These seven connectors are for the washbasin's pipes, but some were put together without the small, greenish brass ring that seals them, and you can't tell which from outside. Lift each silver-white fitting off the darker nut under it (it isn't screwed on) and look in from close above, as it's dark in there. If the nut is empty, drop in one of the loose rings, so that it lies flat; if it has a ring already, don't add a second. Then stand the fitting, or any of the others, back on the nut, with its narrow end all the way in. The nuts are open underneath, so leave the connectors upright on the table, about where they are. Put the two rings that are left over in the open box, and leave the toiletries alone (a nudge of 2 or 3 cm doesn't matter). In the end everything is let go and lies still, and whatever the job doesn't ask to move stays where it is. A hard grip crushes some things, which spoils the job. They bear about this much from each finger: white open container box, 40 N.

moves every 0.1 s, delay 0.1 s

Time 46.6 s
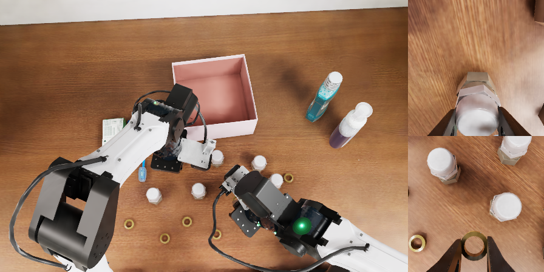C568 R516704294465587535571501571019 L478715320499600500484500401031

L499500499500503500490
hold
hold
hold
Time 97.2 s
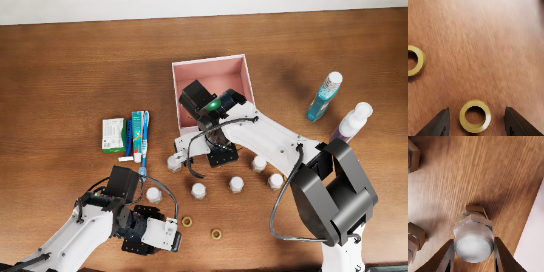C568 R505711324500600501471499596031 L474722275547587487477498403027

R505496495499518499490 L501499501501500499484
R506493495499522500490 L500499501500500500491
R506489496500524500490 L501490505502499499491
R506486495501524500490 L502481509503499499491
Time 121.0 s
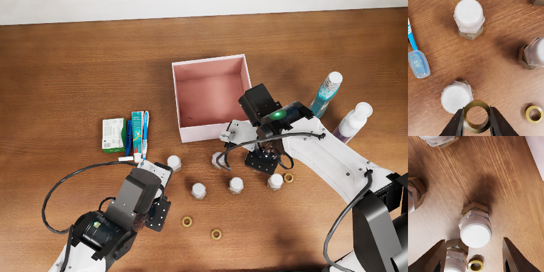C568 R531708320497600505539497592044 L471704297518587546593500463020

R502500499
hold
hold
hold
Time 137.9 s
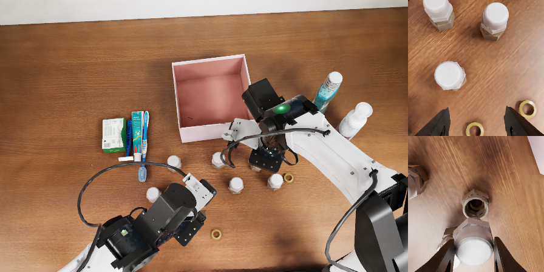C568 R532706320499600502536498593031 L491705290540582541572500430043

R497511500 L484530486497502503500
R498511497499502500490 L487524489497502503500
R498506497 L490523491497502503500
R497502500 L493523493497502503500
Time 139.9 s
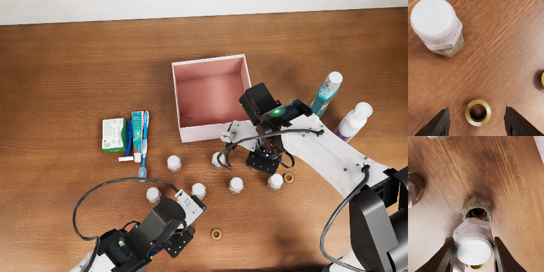C568 R531709320499600502538499592031 L487717286539584538570500429043

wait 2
R499502502 L500504500498500501500
R499504503 L501509499497501502500
R499506502500494499490 L501511499497501503500
R500506501499490499490 L501510499497501503500
R500505500499488499490 L501507499
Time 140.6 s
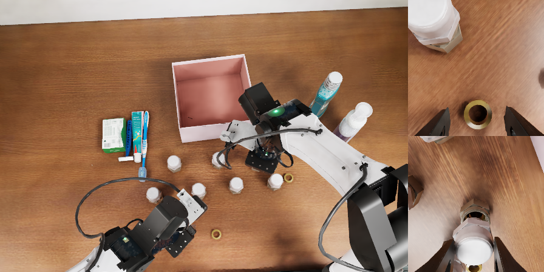C568 R531710320499600502536498593031 L487721285536586535570500428043

R500505501500484499490 L501504500
R500505502500482499490
R500506501500479498490
R500506501499478498490
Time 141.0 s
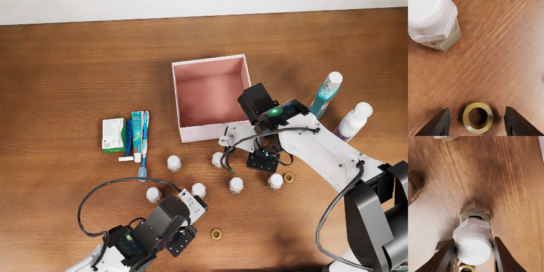C568 R531711321499600502523499597031 L487722285536587535570500428043

R500506501500477499490
R500507501500477498490
R501505501500482499490
R501504500499488499490
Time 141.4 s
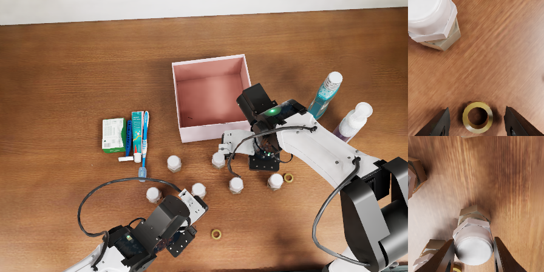C568 R530713321499600502503498600031 L487722285536587535570500428043

R502503500499493499490
R501502500500496499490
hold
hold
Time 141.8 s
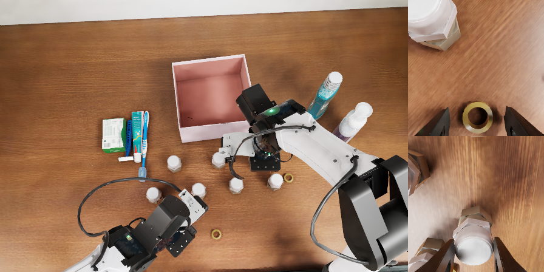C568 R530713321499600501499499600031 L487722285536587535570500428043

hold
hold
hold
hold
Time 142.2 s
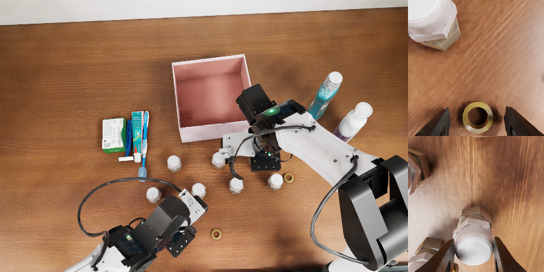C568 R530713321499600501497499600031 L487722285536587535570500428043

hold
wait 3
R501501500500500500515 L500500500500500500467
R501501500499500500515 L500500500500500500467
R501501499499500500510 L500500499500500500484
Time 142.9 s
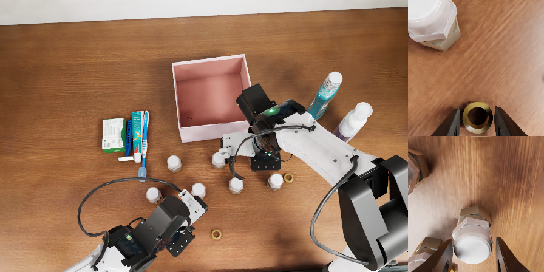C568 R530713321499600502497498600044 L487722285536587535570500428019

R501501499 L500500500500500501492
L500500500500500500492
L500499500500499500492
R501497499 L503489503501499499490
R500493499501500501500 L506479506502499498490
R499487500503500502500 L508467509503498497490
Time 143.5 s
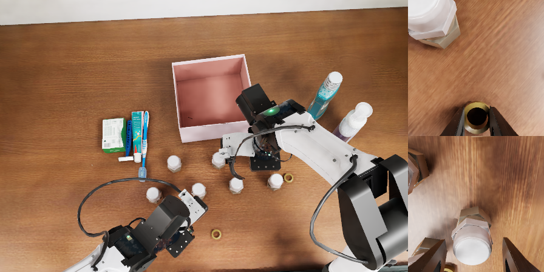C568 R530713321499600501497499600044 L486722284534588533570500428019

R499481500504500502500 L513455513505497495490
R499474503505507503500 L516448518505494495490
R497470507506513504500 L516447521504492495490
R496472509506514504500 L514457520504492496490
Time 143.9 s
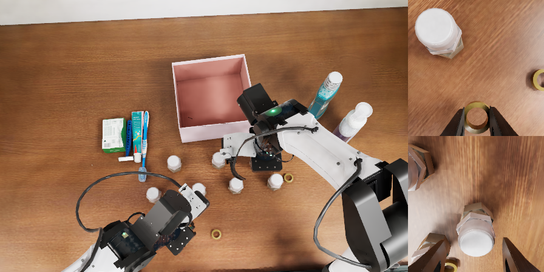C568 R531710321499600502500498600044 L489710287535587535571499430019

R501480502504518503500 L516468528504491497490
R507487492502522502500 L517479534502491499490
R506490491501518502500 L513485528502492499490
R508492488501520502500 L509492523502493500490
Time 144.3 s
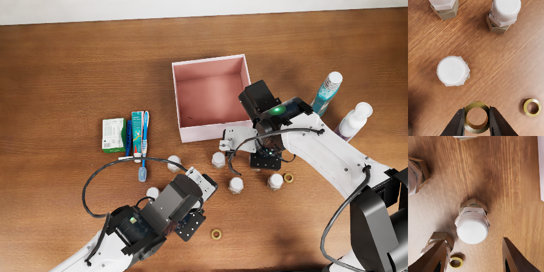C568 R531707320498600504515496599044 L494705294534587536575499434019

R509494488500522502500 L504499520501493501490
R511494487500526502500 L503498518501494501490
R512494488501527502500 L502493515502495499490
R513495487501529502500 L503487513504495498490
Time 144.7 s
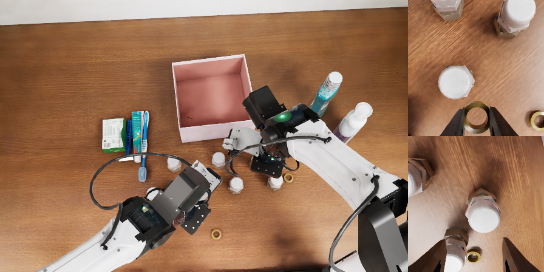C568 R533707317498600504534497594044 L494708295530589535577499436019

R513494487501529502500 L504487513504496498490
R513494488501529502500 L504487512504496498490
R513495488501529502500 L505487512504497497490
R513496489501528502500 L503490509503497498490
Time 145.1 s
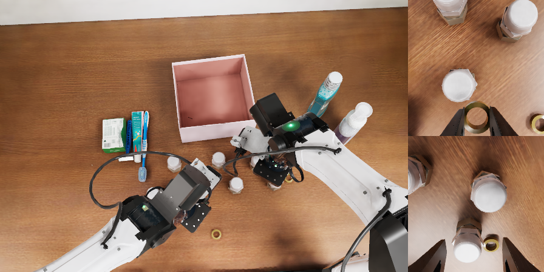C568 R537707313498600504556498583044 L495706297531588537578500437019

R512496489501526502500 L500495505
R510496491501523502500 L499497503
R508499493502518501500
R507502495501515501500
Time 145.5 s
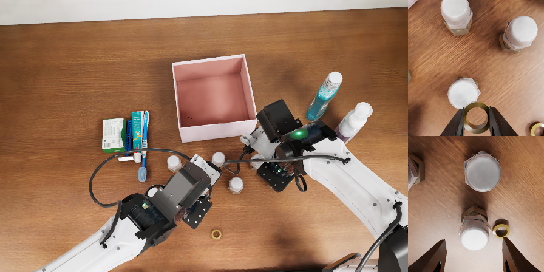C568 R539707310498600504571498570044 L495705299530587539579500439019

R506504496501512501500
R504503498502510502500
R503501499502508501500
R503498500502506501500
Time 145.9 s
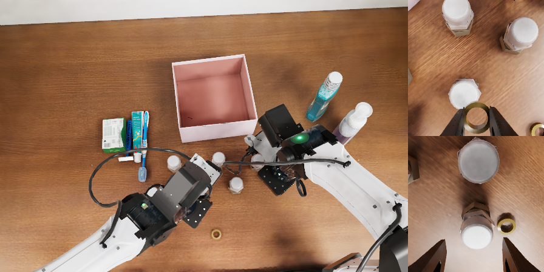C568 R540709308498600503576499565044 L495705299530587539579500439019

R502496501503505501500
R502496501503504501500
R502496501503504501500
R502496501503504501500
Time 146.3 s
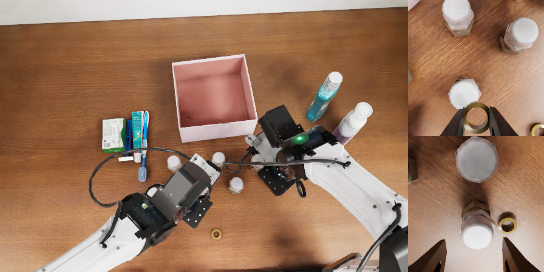C568 R540709308498600504577499564044 L495705299530587539579500439019

R502497501502503501500
R502499501
hold
hold
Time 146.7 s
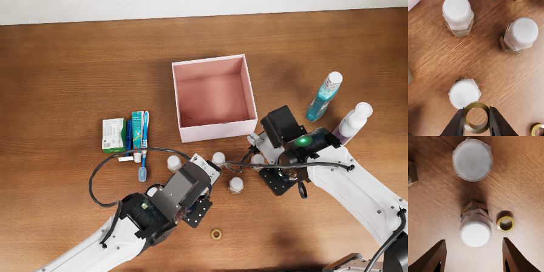C568 R540708308497600506579499562044 L495705299530587539579500439019

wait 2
R501504500499500499500
R501508499497500499500
R501510499496500498500
R501510498496500498500
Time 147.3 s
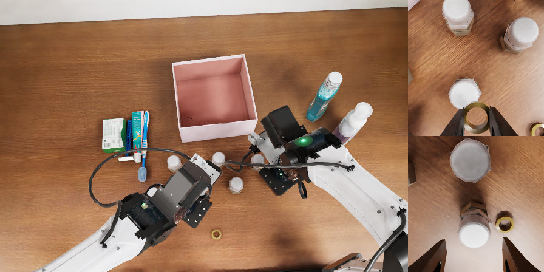C568 R541709309497600506579499561044 L495705299530587539579500439019

R501512498496500498500
R500512499496500498500
R501514498495500498500
R501514498495500498500
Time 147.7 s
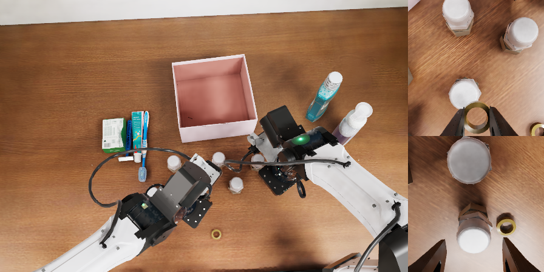C568 R541711309498600503579499561044 L495704299530587539579500439019

R501511498496500498500
R501508498496499498500
R501506498497499499500
R500506498
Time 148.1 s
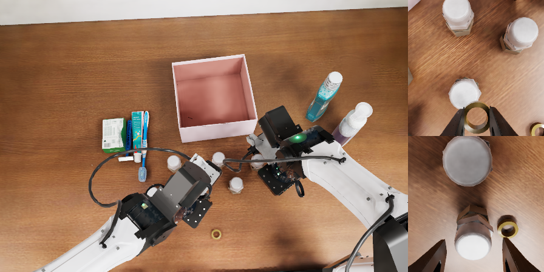C568 R541712309499600502579500561044 L495704299530587539579500439019

R500505498
R500505498
R500504498
R500503499
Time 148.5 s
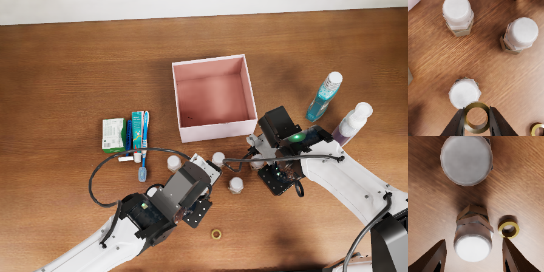C568 R541713308500600500579500561044 L495704299530587540579500439019

hold
hold
hold
R499500500500500500475
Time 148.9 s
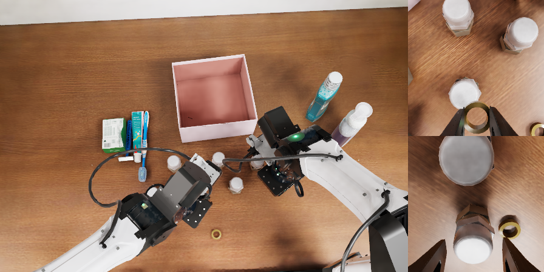C568 R541714308500600500579500561044 L495704299530587540579500439019

R499500500500500500475
R499500500500500500488
R500500500500500500489
R500500500500500500489
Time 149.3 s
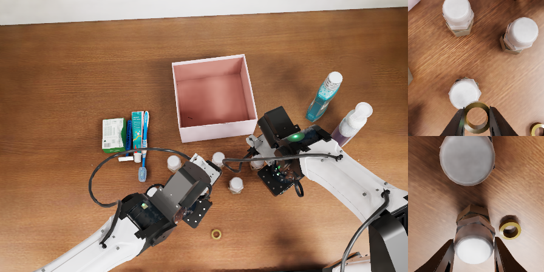C568 R541714308500600500579500561031 L495704299530587540579500439019

R499500500500500500489
R499497501501500500490
R499494501502500501490
R499489501503500501490
R499484501505500502490
R500477501507500503490
R500472500508500504490
R504472490505500502490
R508474482501500500490
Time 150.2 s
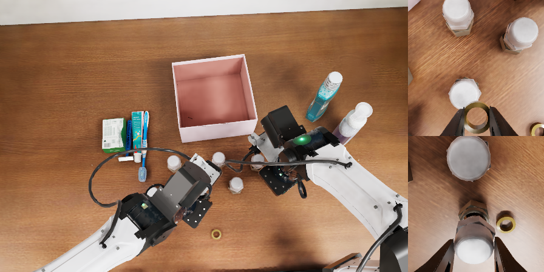C568 R541708307498600505579499561031 L495704299530587540579500439019

R508481483499500499490
R505487489
R503490493500500500490
R503491493
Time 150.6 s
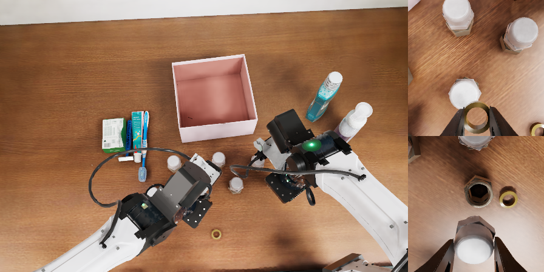C568 R544705302499600501579500561031 L495704299530587540579500439019

R503491492500500500490
R503491493500500500490
R502492495
R501493498
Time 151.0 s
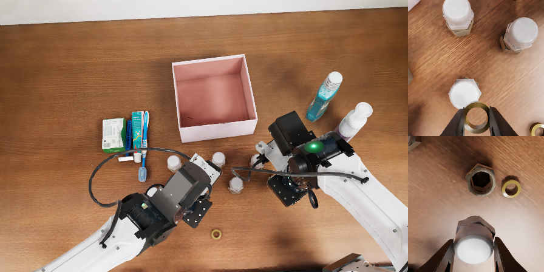C568 R545704300500600498579501561031 L495704299530587540579500439019

R500493499
R500493499
R500493500
R500493500
R500494500
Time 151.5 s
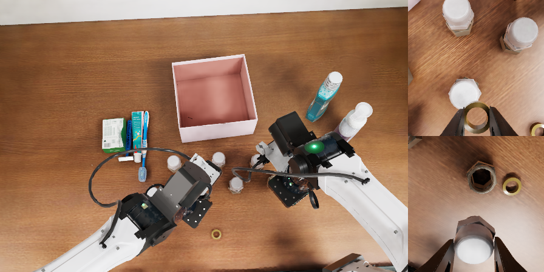C568 R545703300500600499579500561031 L495704299530587539579500439019

R499496501
R499498501
hold
hold
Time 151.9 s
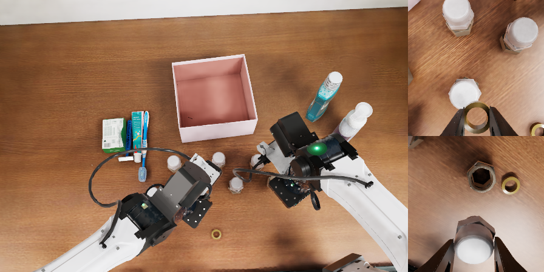C568 R545703300500600500579500561031 L495704299530587539579500439019

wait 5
R506499504 L510496503501501499490
R513498507 L519492506502503498490
R525497510501500500490 L531491508502504498490
R534497513 L538495507501505499490
R539496511502498500490 L542499507501506499490
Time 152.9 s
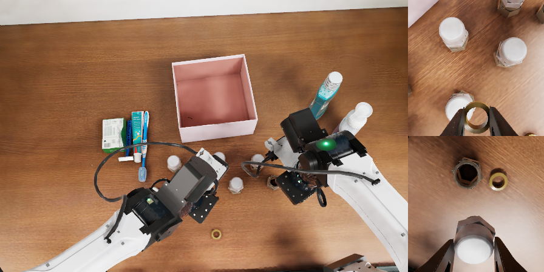C568 R552702302500600500582500558031 L502701302534585540577499436019

R541496509502497500490 L542502507501506500490
R540495507502496499490 L540504506500505500490
R540496503502495499490 L542505506500506501490
R539496501502495499490 L544504506501506500490
